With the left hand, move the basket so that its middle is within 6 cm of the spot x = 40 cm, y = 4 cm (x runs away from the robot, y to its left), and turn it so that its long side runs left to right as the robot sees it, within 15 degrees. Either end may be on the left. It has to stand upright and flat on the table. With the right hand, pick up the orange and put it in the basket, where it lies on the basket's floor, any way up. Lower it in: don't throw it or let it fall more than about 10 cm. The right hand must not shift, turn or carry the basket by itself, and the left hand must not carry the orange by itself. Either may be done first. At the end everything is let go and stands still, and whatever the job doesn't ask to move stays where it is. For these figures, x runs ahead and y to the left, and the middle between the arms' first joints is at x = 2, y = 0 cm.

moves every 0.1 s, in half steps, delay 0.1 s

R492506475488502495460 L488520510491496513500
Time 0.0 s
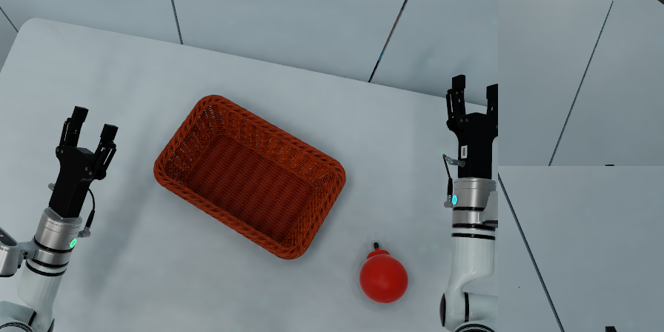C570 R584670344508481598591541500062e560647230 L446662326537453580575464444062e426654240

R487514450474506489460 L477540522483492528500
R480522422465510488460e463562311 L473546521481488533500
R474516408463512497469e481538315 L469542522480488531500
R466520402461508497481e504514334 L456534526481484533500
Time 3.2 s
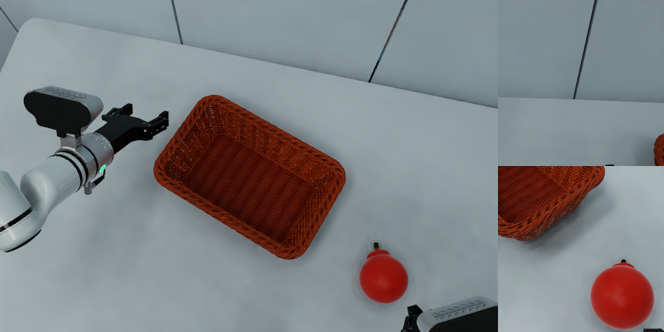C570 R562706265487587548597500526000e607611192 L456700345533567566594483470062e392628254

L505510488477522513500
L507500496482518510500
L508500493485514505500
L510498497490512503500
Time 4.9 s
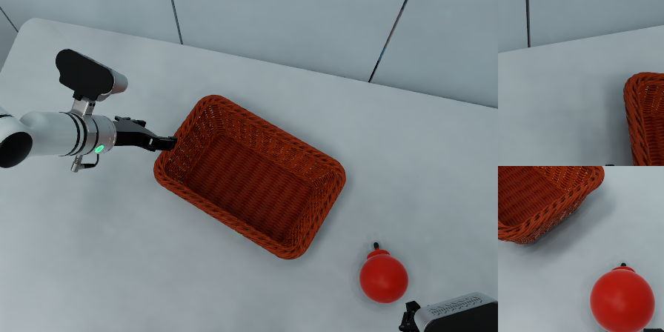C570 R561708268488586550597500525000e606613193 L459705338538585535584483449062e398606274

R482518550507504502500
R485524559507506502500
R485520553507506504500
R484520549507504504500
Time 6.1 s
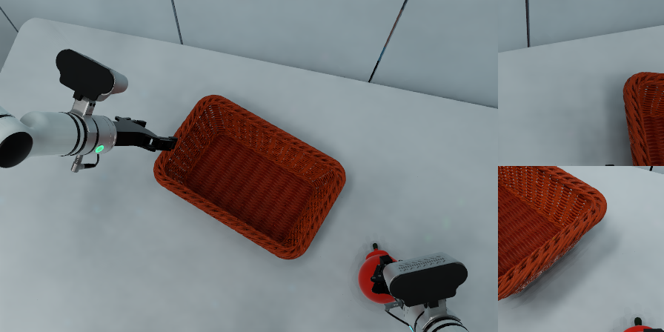C570 R556718285488580559598500520000e597631199 L459705338538585535584483449062e398606274

R511512448
R513516446496504499500
R512518444494504500500
R512520442494504500500
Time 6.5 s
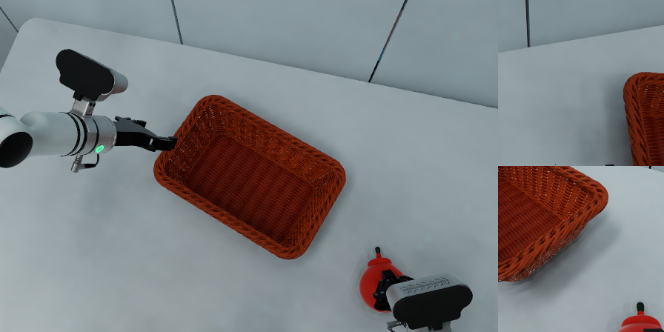C570 R556717279488579560598500520000e597630192 L459705338538585535584483449062e398606274

R513522441493502498500
R513522441493502498500
R515524439491504499500
R515514441491504499500
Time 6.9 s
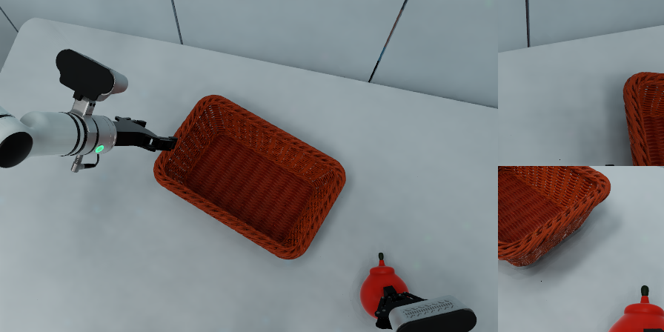C570 R556717273487578561598500521000e596629185 L459705338538585535584483449062e398606274

R515504445491504499500
R514486464487504498500
R510468484482504497500
R504456507474504496540
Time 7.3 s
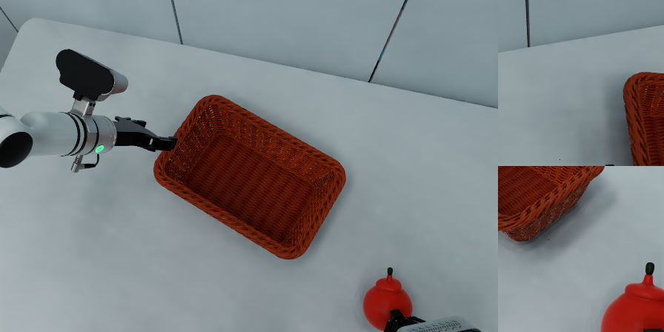C570 R558716264489583554598501518000e598625184 L459705338538585535584483449062e398606274

R504458511467504493540
R502454520466502492531e521470642
R501454518464502492512
R499462517471502494500
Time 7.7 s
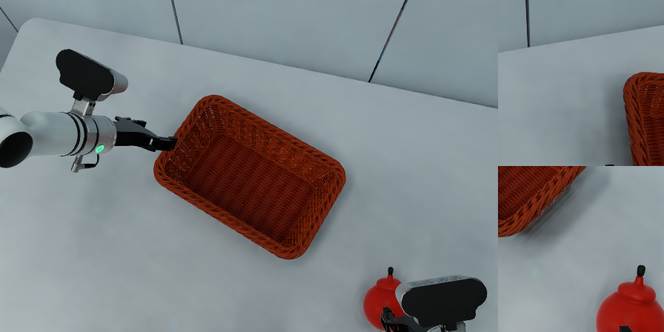C570 R558708264494594533599501513039e604619205 L459705338538585535584483449062e398606274

R503470516479502494500
R503486510489502497500
R502494508
hold
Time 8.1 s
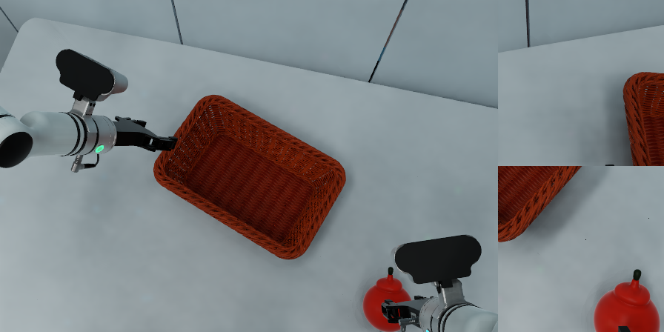C570 R558704267497598521599500512040e603615220 L459705338538585535584483449062e398606274

hold
hold
R501518523502502501500
R501538546504504501500
R498532536504504501500
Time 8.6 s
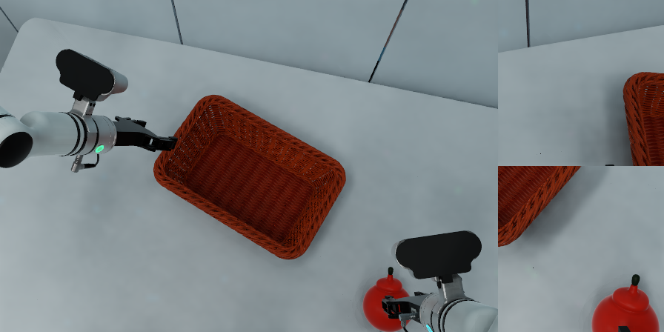C570 R559706270497598521599500511040e602616221 L459705338538585535584483449062e398606274

R494534535505504503500 L514526504
R498540540505504503500 L526548509
R498532528 L528538502
R495528518 L524530503
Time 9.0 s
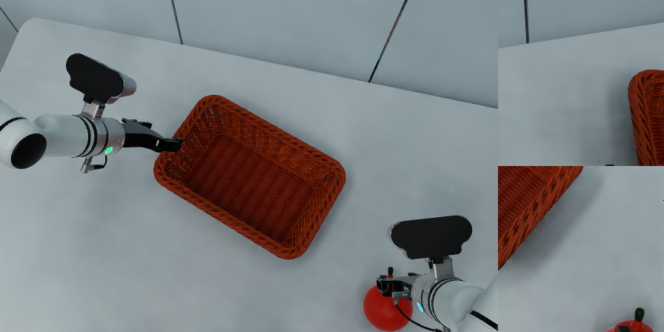C570 R559713277497597525600501508040e599620222 L462711339538586535584483449062e401610275

R495528518501502502500 L517530509502502499500
R499526517 L521530506
R497522511 L519524507499502498488
R497520505 L512518507499502498488
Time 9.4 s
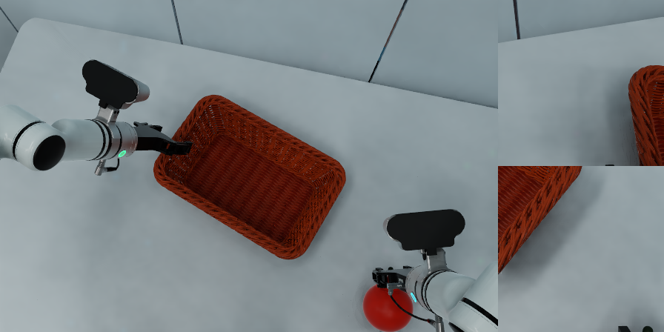C570 R559718281497597525600502507040e597623224 L465717341538585535584484448060e405616275

R497516503 L512516505499500498492
R497512503 L509514501
R499512502 L507512502
R498508501 L506506505
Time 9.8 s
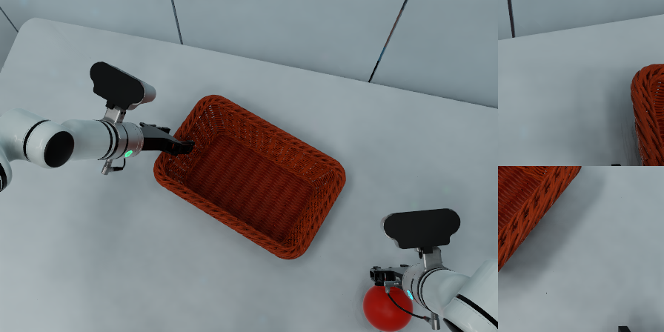C570 R559721282497597525600502507040e596625224 L466720342539585535583483448050e408619275

R498508501 L505506503
R498510501 L507508502
R498510501 L507510504
R498506501502500499460 L507506502500500500460
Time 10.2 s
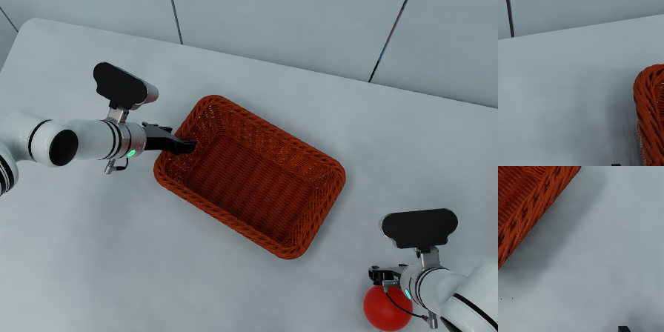C570 R558722282497597525600502507040e595626224 L467722343539585535583483448050e410621275

R500502500502500499460 L504500501500500500460
R499502498500500500473 L500500500500500500462
R499502498498500501493 L498500501500500500481
R499502498498500501495 L498500501500500500482
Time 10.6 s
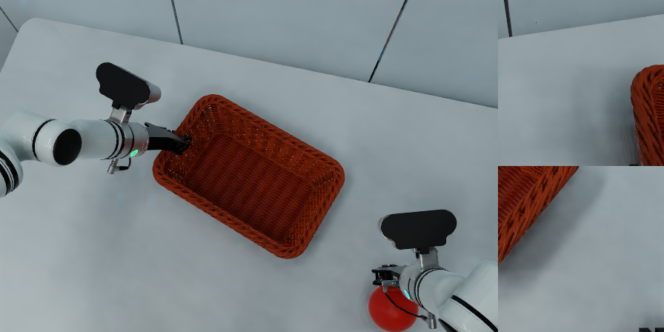C570 R559723282497597526600501507006e595626224 L468722343539585535584483448019e411622275

R498500501500500500495 L498500501500500500482
R500500500500500500495
hold
hold
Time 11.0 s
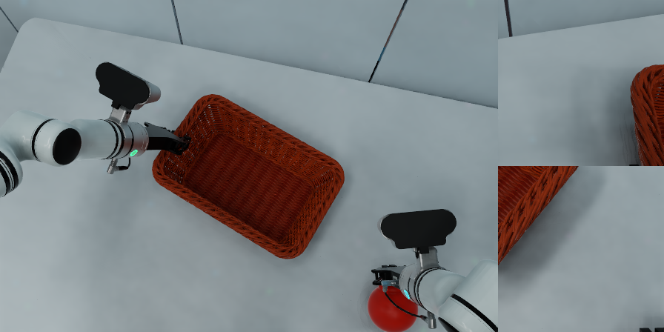C570 R558723282497597526600501507006e595626224 L468722343539585535584483448019e411621275

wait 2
R500480500 L499490484500494500490
R500460500 L501482468500490500490
R498442507 L497482457502490501490
R500438508 L497484455505486503490
R496432514 L501490443507488502490
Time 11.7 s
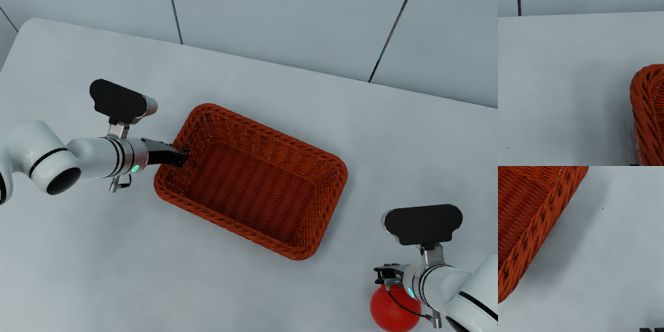C570 R558715282496597525600502507006e597622226 L467721334536586537589481458019e406617275

R491430519504502499495 L500494437505486503490
R494454514 L497502457502490501490
R488464516504502499495 L501502462500490500490
R484462517504506499495 L504498459500488500490
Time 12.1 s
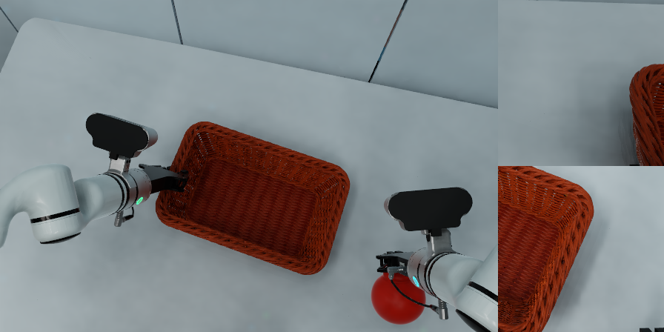C570 R556704285497596527600501505006e598617229 L467720325531586542593483466019e400622268

R478458525506504500495 L509500453499490498490
R485476513 L506500473501494498490
R487482512504502501495 L505502482502496499490
R485482513 L507502481500494500490
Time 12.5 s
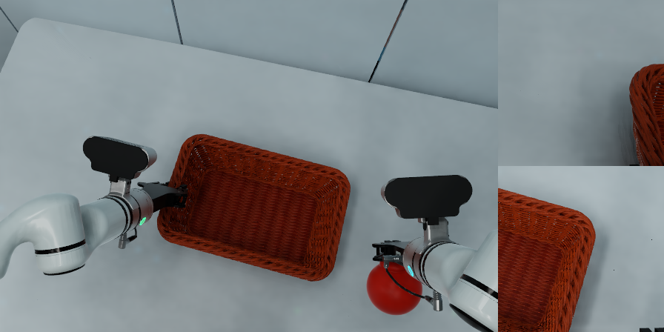C570 R554698288498596529600501502006e597615232 L467720318528585544595483473019e399627263

R486482515506502500496 L508504479
R487486512 L507504483499496498490
R490490509502502499496 L504502486
R490490509 L505500490
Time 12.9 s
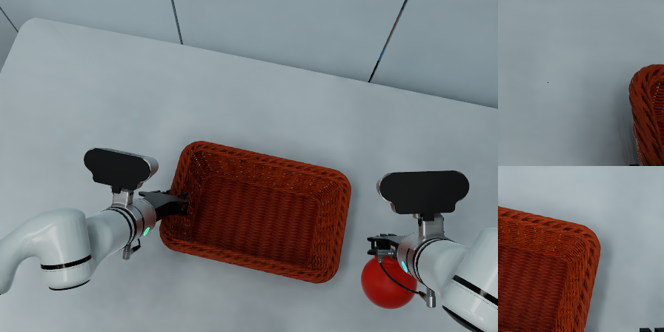C570 R551695290499595532600501501006e595615234 L468721314526586544596483476019e399630261

R492492507502502501496 L504502493502498499490
R492492507 L504504493
R492492509504502501496 L504506493
R494492508 L505504494500498500490
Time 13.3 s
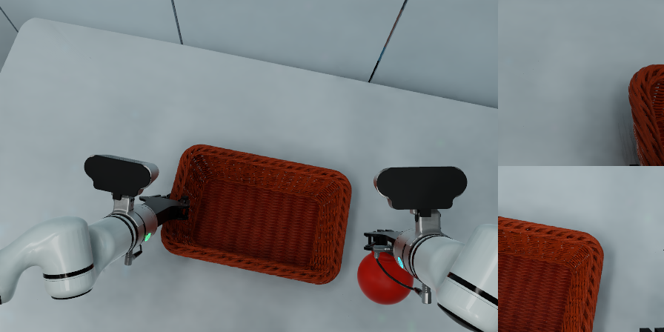C570 R550694292499594533600501499006e595615236 L468722313526585546596483477019e399632259

R495494504 L503502495
R497496503
R498498501
hold
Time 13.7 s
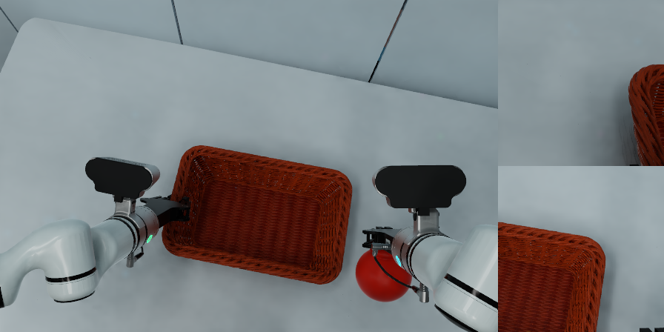C570 R550693292499594534600501499006e594615237 L468722313525585546596483478019e399633259

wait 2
R474500516502500499496 L501500498500500500530
R449502532506500500496 L502500499500500500530
R438500538509498501496 L502500499500502500525
R440500535506498500496 L501500502500502500507
R436500538506498500496
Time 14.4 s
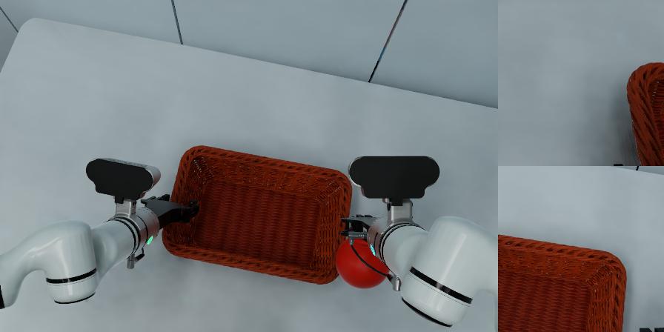C570 R541693298499593538600502498006e588617242 L468722312526585545596483478047e399633259

R436500536508498500496
R436500536508498500496 L498494499
R434500537508498500496 L496490495
R436500536507498502496 L496490495
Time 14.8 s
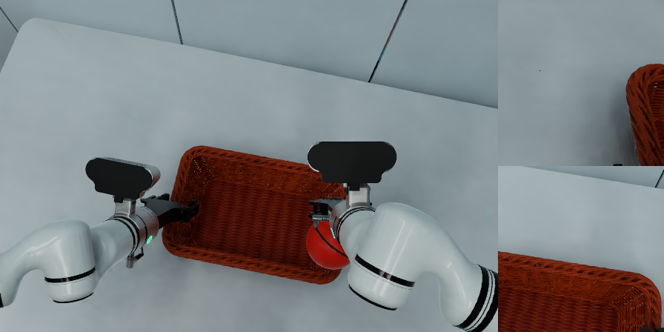C570 R530693305500591543600501498006e577620249 L468721312526585545596483477047e399632259

R435502534506498500496 L490480495
R435502539508498500496 L488466493
R437502534506498500496 L486466494
R444516530506498500496 L475456501
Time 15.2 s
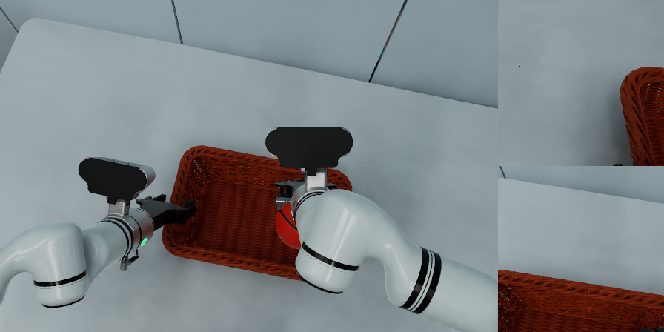C570 R518693313499588547600502498006e567621254 L467716310526585545596483477047e396630259

R446530529506498500496 L466444506
R463524516 L474462510
R476532505 L464470513
R487548506 L452464515
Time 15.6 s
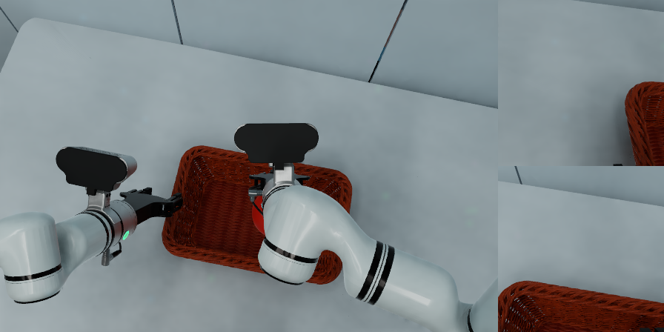C570 R510698317499587550600502499006e558623255 L462708311526585545596483477047e391623260

R488548502 L451466519
R492540500 L457474515
R494534500 L462478514
R496532499 L460482514
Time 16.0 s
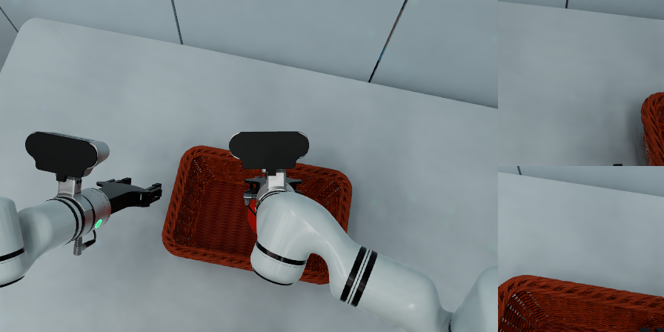C570 R508706318499587550600502499005e555626254 L454702314526585545596483477047e385614259

R496526499 L467486510
R498520501 L474488510
R498520501 L480490508
R498518501 L483492507
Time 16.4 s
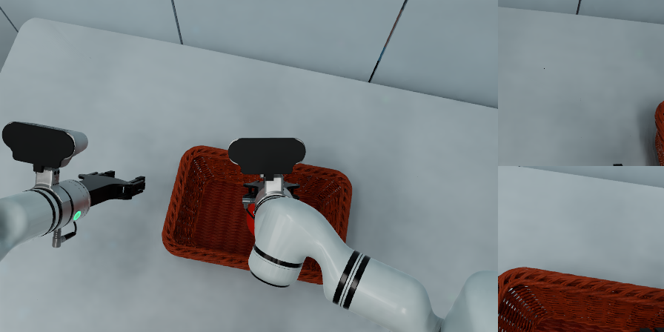C570 R508711318499587549600502499005e554628253 L448700316526585545596483477047e382608257

R498516499e495492506 L487494504
R498512499e497488509 L489494505
R499508504 L491494505
R502506506 L493496504
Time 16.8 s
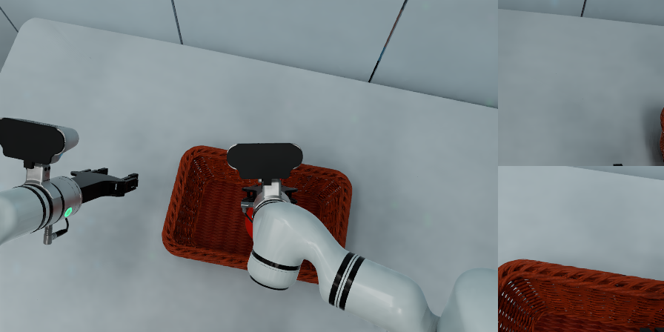C570 R507714318499587549600502499005e553628253 L446698317526585545596483477047e381606257

R501508502 L497498503
R498510501 L498498501
R500506500
Re499492504
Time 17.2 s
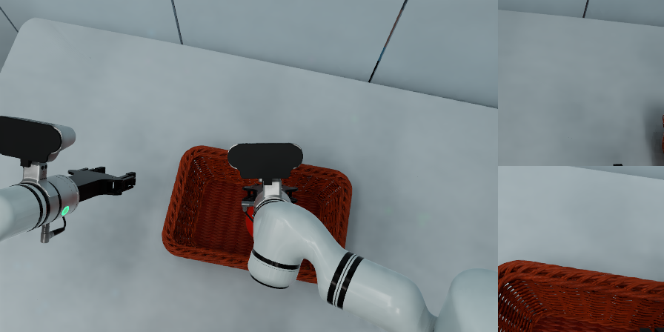C570 R507716318499587549600502499005e552628253 L445698317526585545596483477047e381605256

hold
R499498502
hold
hold
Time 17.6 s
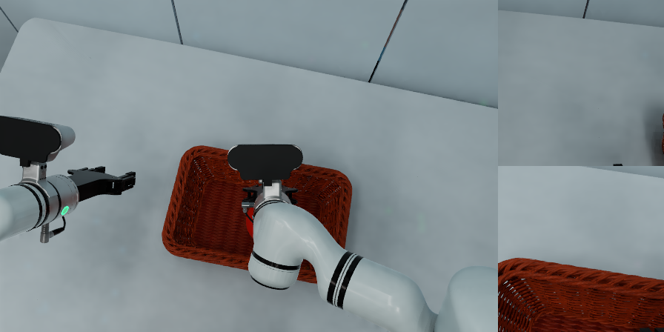C570 R507716318499587549600502499005e552627253 L445698317526585545596483477047e381605256

hold
R501498502502500499531
R501500502502500499531
R500500500500500500523
R499500498500500500506
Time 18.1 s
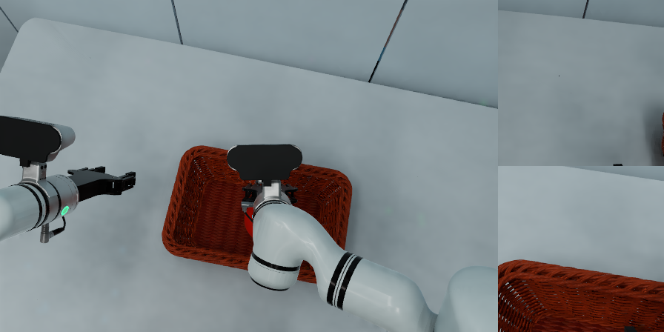C570 R507716318499587550600502499032e552627253 L445698317526585545596483477047e381605256

hold
hold
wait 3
R500486494
R500470487
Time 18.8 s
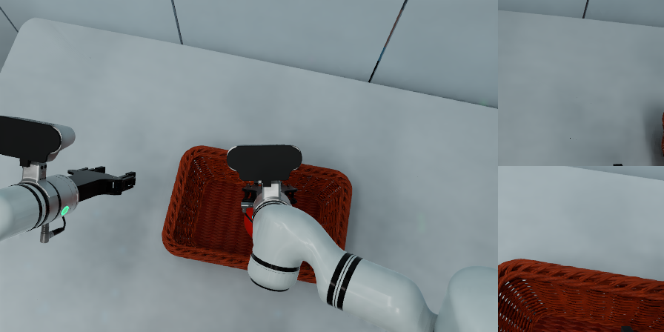C570 R507716318499587550600502499035e553627253 L445698317526585545596483477047e381605256

R505448482
R510434478
R531428480
R551428482
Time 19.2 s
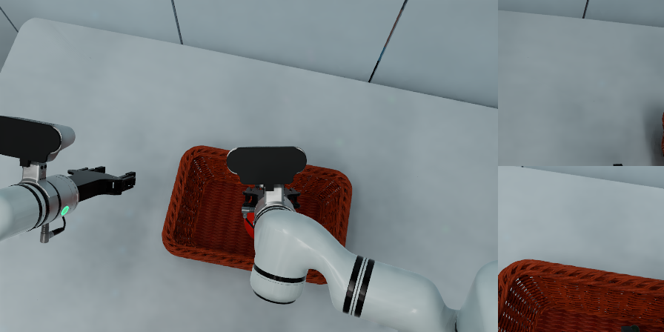C570 R508705313498587550600502500035e558624255 L445698317526585545596483477047e381605256

R563448487
R556470493
R546484492
R536486493
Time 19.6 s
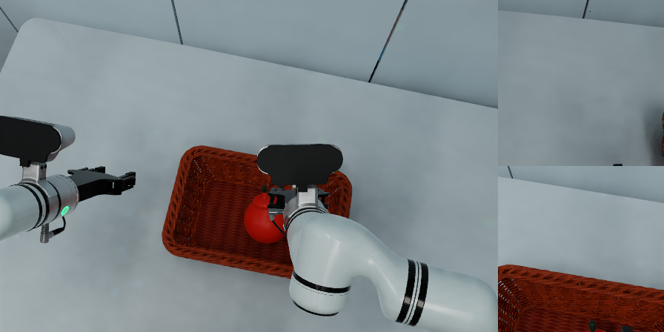C570 R518696310499586550600502500035e568619254 L445698317526585545596483477047e381605256

R530488495
R520492498
R516494497
R513496496
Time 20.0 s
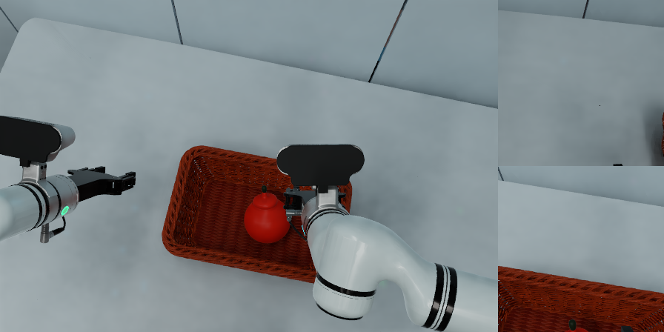C570 R523694309499586550600502499035e573618252 L445698317526585545596483477047e381605256

R518498497
R516498497
R514498498
R510498497
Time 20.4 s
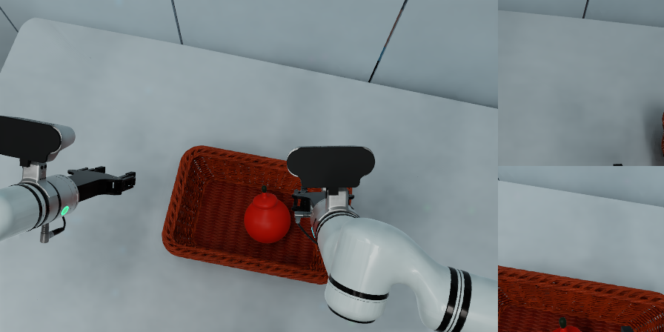C570 R526694309499586550600501499035e576617251 L445698317526585545596483477047e381605256

R506498498
hold
hold
hold
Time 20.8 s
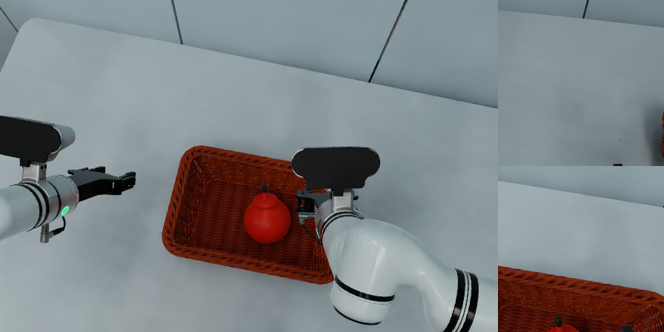C570 R527694308499586550600501499035e577617251 L445698317526585545596483477047e381605256

hold
hold
hold
hold
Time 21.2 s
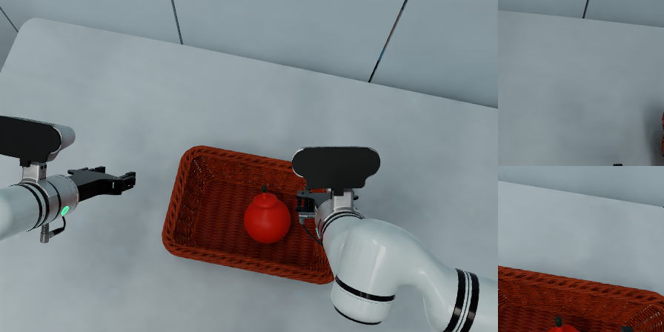C570 R527694308499586550600502499035e577617251 L445698317526585545596483477047e381605256

hold
hold
hold
hold
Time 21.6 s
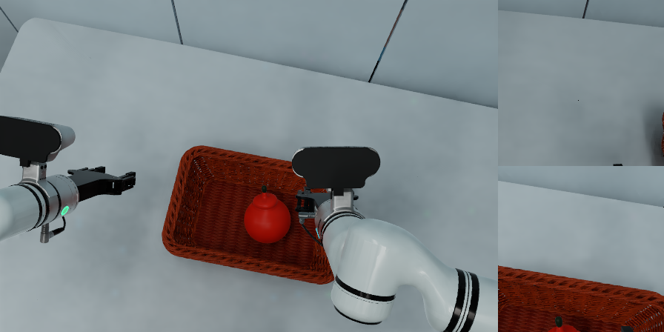C570 R527694308499586550600502499035e577617251 L445698317526585545596483477047e381605256

hold
hold
hold
hold
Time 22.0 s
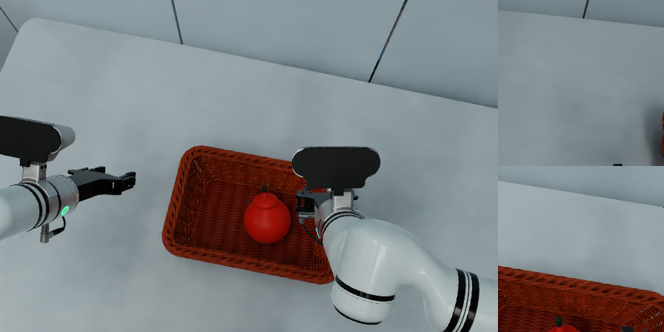C570 R527694308499586550600502499035e577617251 L445698317526585545596483477047e381605256

done
